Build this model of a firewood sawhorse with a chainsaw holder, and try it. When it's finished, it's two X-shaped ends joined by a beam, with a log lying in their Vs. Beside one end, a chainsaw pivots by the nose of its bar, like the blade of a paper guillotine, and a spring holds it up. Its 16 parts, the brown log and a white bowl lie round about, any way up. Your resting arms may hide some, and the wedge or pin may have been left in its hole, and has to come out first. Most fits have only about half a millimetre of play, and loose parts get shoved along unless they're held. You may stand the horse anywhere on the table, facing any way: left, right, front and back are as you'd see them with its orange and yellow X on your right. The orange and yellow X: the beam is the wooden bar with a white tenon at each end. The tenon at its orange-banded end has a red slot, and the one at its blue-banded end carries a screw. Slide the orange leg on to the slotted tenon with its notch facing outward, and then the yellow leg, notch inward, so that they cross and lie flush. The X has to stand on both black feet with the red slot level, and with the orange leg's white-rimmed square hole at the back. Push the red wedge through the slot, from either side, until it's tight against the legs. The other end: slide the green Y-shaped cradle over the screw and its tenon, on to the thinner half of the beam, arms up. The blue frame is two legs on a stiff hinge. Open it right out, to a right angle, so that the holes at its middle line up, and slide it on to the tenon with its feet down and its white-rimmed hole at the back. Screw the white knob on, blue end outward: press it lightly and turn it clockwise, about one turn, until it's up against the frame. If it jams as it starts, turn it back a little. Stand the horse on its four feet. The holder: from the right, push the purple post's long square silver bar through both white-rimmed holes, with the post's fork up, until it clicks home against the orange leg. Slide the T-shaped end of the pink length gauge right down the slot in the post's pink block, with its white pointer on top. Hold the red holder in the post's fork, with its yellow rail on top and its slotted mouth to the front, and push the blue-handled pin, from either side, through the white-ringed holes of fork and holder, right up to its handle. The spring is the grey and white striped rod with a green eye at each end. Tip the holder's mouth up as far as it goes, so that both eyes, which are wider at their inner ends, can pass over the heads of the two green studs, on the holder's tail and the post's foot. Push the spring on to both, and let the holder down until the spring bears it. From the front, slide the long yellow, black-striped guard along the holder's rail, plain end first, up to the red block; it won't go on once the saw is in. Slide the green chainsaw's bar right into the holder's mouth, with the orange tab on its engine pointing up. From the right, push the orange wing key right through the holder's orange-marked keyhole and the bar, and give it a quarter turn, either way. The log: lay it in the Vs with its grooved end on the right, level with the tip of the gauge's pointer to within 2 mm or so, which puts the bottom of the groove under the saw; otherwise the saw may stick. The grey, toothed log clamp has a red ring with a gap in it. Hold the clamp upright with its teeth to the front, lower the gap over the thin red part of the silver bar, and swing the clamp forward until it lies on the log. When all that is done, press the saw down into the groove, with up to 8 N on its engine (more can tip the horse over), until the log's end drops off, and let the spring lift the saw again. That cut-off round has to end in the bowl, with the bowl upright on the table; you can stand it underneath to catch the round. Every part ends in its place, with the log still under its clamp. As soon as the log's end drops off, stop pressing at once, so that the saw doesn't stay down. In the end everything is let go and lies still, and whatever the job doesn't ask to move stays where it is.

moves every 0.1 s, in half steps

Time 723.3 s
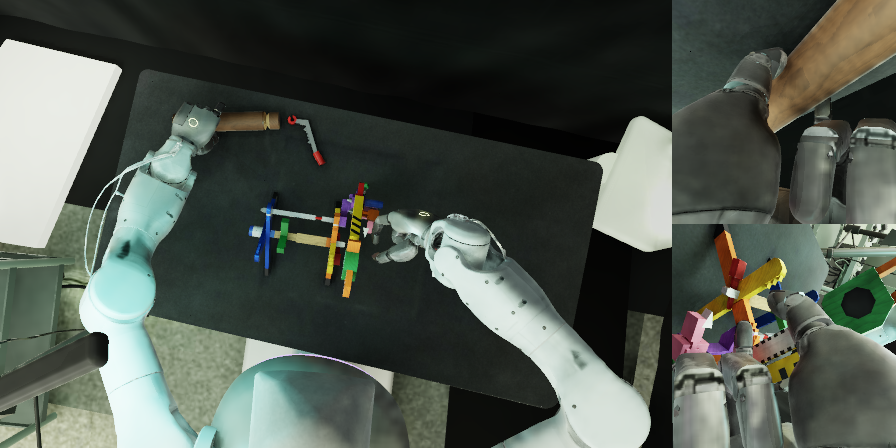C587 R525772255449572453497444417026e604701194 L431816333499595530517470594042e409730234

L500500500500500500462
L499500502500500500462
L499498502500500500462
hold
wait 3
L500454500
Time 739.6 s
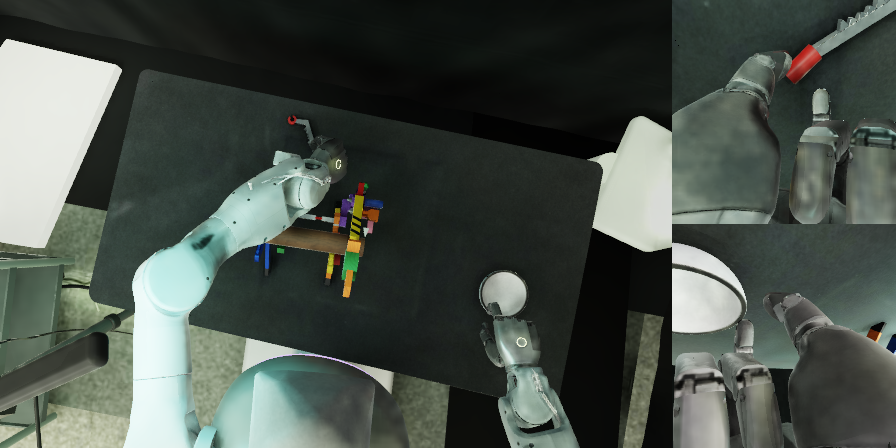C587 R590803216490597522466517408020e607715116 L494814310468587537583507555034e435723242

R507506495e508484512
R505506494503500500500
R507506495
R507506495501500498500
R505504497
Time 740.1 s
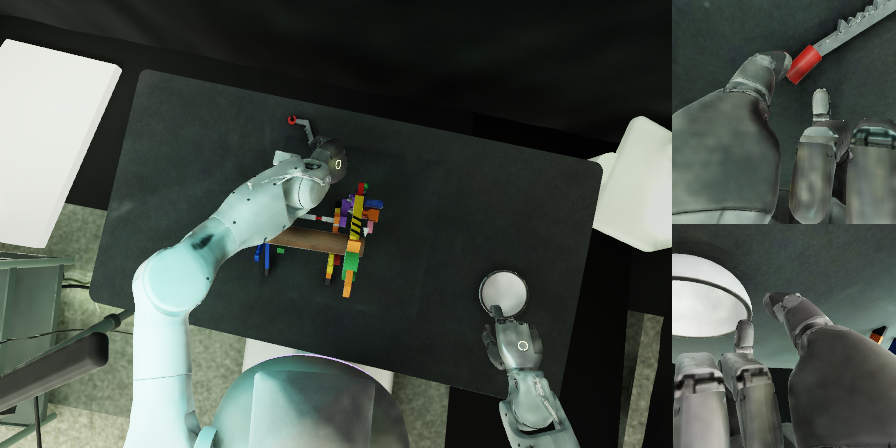C587 R592805214490597524466520408020e607713117 L494814310468587537583507555034e435723242

R505504497501500498500e507488511
R504504498e507486513
R503504497501500498500
R505504497
R505504497
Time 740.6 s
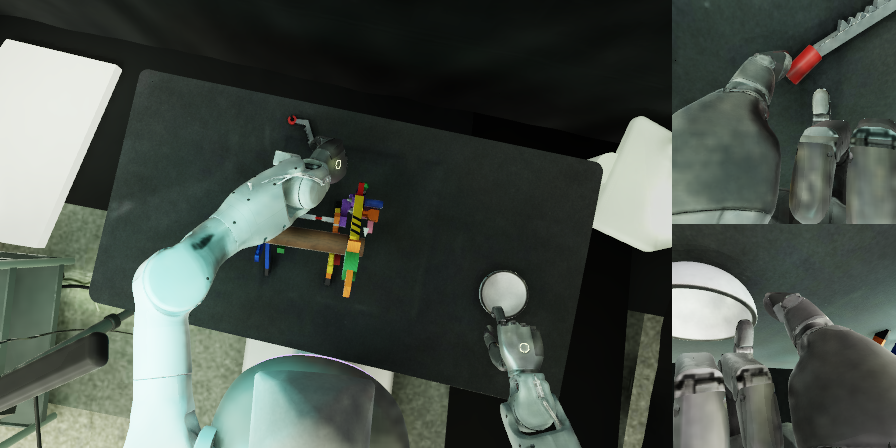C587 R593806214492596525466521408020e608711119 L494814310468587537583507555034e435723242

R505504497501502498500 Le506492502
R505506497 Le506492502
R505504497503500500500e506490512 L503498503
R505504497e507488513
R503504497
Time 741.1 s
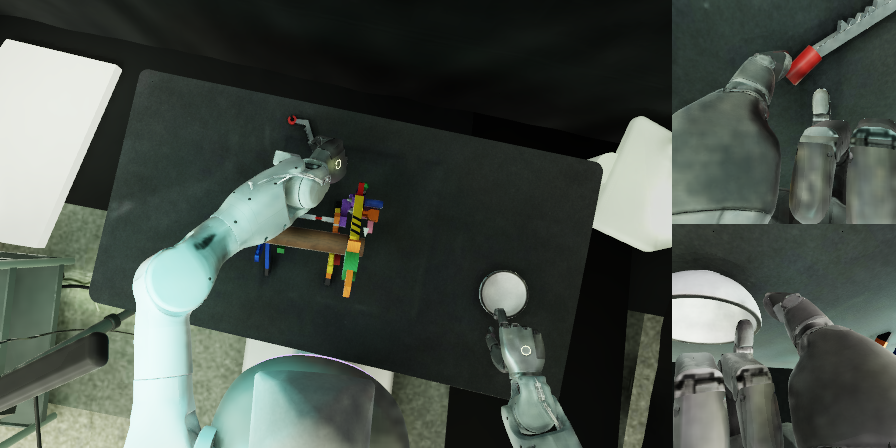C587 R595807213493596527466523409020e609710120 L494814310468587537583507555034e435722242

hold
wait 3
R500506503 L500506497
R502510507501500498500 L500512497500502500500
R503510505 L498514499
R503508505 L498512499
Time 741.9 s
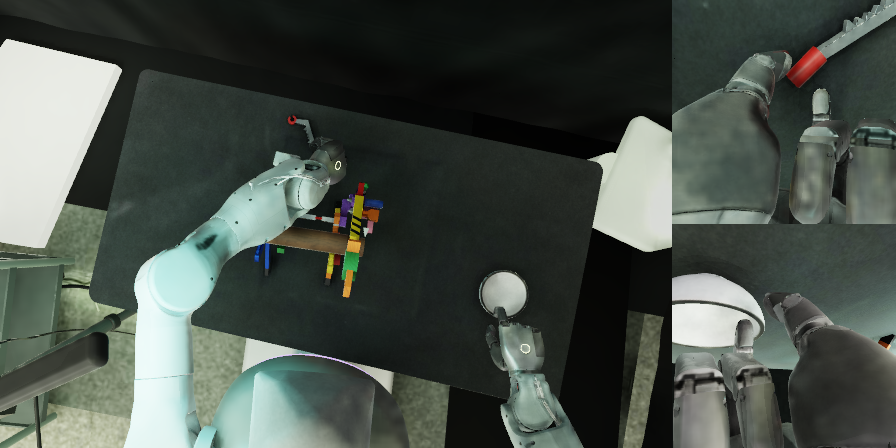C587 R595808214493596527466524409020e610711122 L494816310468587537584507554034e436723242

R502508507500502500494 L498510499500500500493
R503508505500502500494 L500510500500500500493
R502506504 L500508500
R502506504 L500508500
R502506504 L499508502
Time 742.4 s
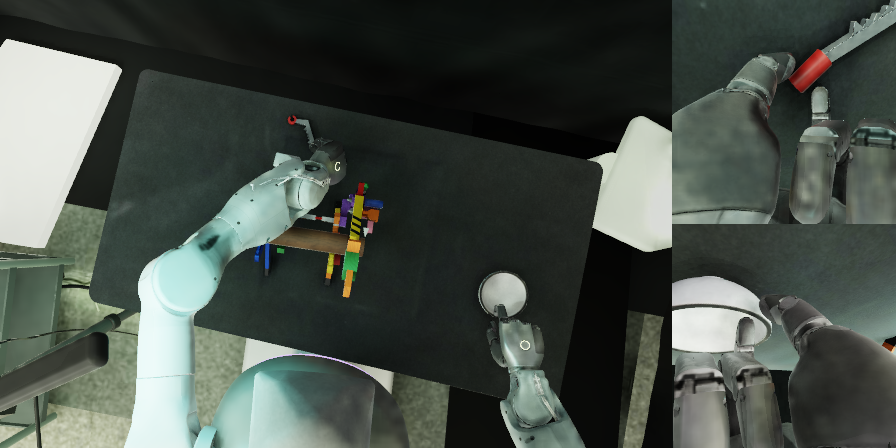C587 R596810215493596528465524409013e611711125 L494819310468587537584507554028e437725242

R502506504 L500508500
R502504501 L500504500
R502504501 L500502500500502500473
R502506504 L500500500500500500473
R502506504 L500500500500500500492
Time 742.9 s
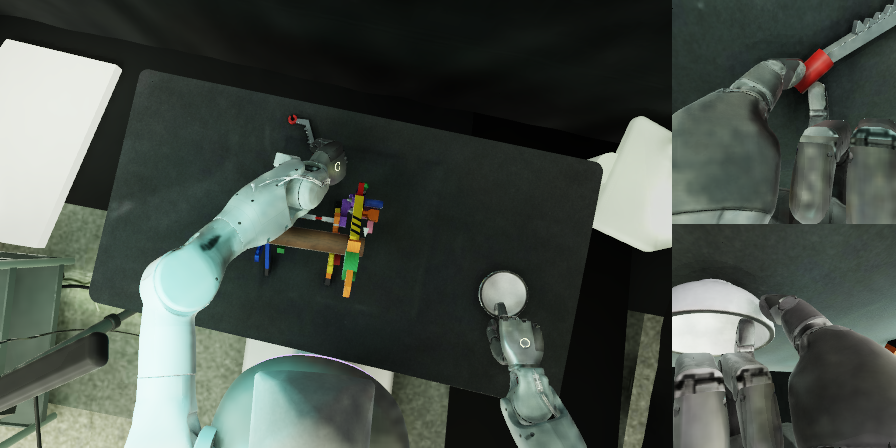C587 R596812216493596528465524409013e612712127 L494819310469587538584507554011e437726241

R502506504 L500500500500500500492
R502506504 L500500500500500500492
R502506504
R502504504
R502502501500500500488
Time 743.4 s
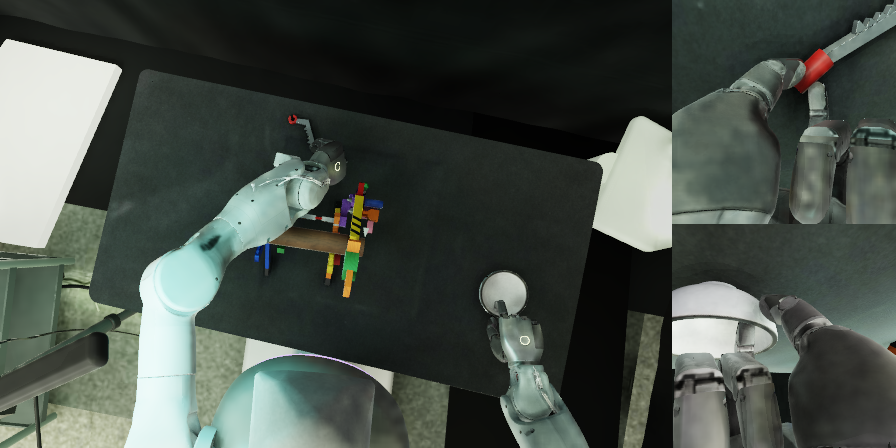C587 R597813217493596527465524409010e613713129 L494819310469587538584507554011e437725241

R500502500500500500488
hold
hold
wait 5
R481466518500488497497 L500452497497498497492
R462432538499474494497 L501406493492494494492
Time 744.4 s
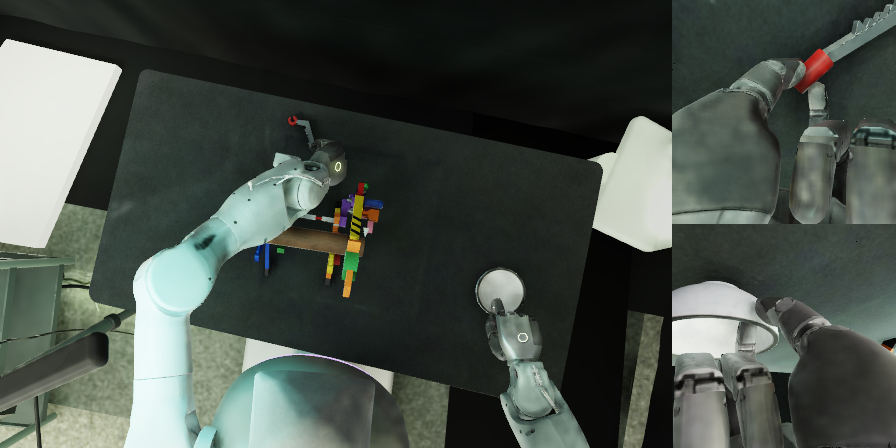C587 R594808220493596526472523407007e613712128 L494813308469589535583507555011e434722242

R452426554502468494497 L499394494488486486492
R447434557502466494497 L497402488483482479492
R454450548501472496497 L498418486480480477492
R466462536501478496497 L498434486479480475492
R480476522500486497497 L499454489484486482492
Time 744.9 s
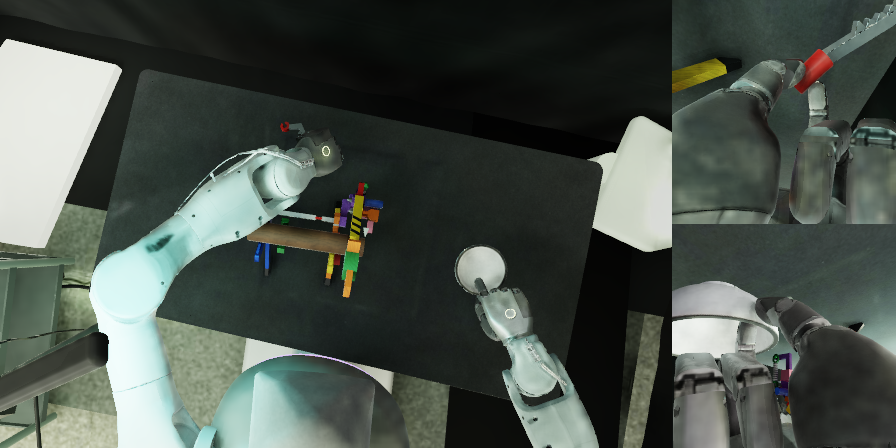C587 R583795231491596525496524403007e613713130 L495792305483597516575502567011e422712242

R488488511501494498497 L498468493489490488492
R491492508501496498497 L500474490489490488492
R492490509500494500497 L501476493489490488492
R491490508500494500497 L499476494490490487492
R490492510501496498497 L499474492490488487492
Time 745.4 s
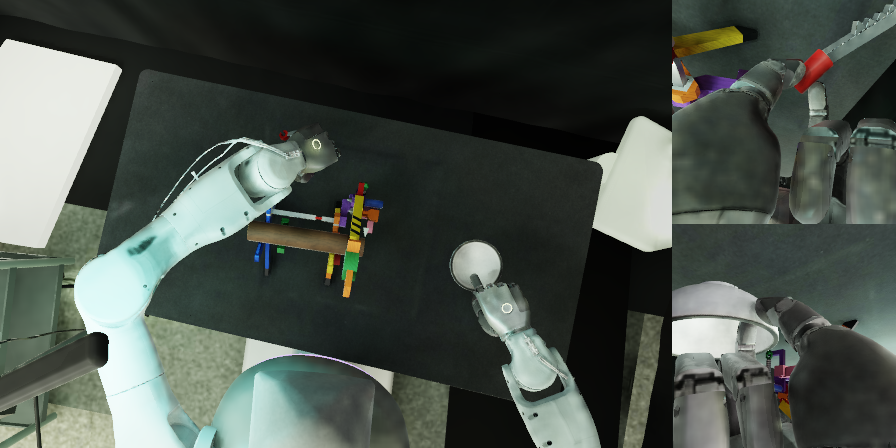C587 R580792234490597524502524403007e614714132 L495783302495600503567501574011e416710240

R488494508501494498497 L499474492489488488492
R491494508 L501480493490492490492
R491494508500494500497 L499480492490492490492
R488494508500494500497 L500478490488488486492
R488494508500494500497 L499476492488486486492e479512491
